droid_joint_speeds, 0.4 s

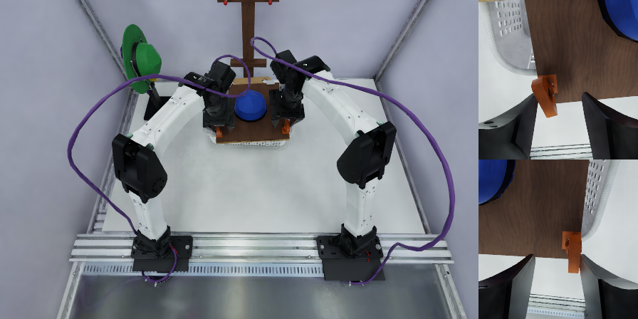R joints 27 118 120 -75 4 24, 380 -103 175, 29 7 -95, 6 -100 -6, 50. L joints -30 110 106 -64 -8 -27, 370 106 169, 39 -5 -92, -2 -100 5, 50. Camera -117 18 842, 47 4 -88, 0 -100 -4

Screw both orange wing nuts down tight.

[-0.02, 0.43, 0.75, -0.35, -0.04, -0.01, 0.42, -0.01, 0.00, 0.00, 0.01, -0.02, 0.01, 0.42]
